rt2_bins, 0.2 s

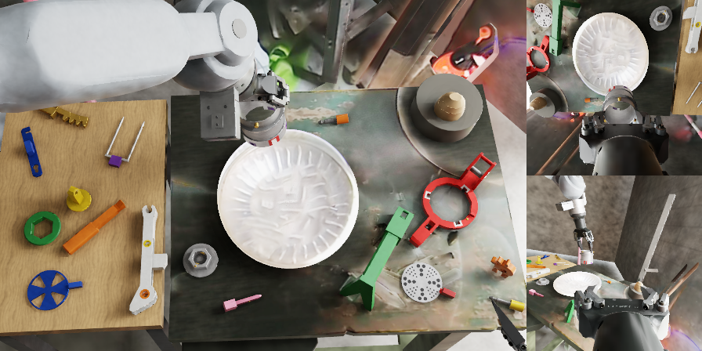R 328 -234 220, 85 48 -20, 52 -83 20, 85. L 581 111 171, 33 -15 -93, -4 98 -17, 66. Camera 92 60 959, 43 4 -90, 8 -100 0

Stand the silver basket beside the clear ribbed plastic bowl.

0 130 136 131 127 119 132 47 121 119 134 124 128 127 194
